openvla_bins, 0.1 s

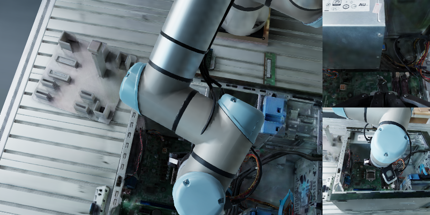R 83 115 850, 9 -6 99, 98 18 -8, 2. Camera 896, 0 -37 -93

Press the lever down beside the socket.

127 130 127 134 129 128 0
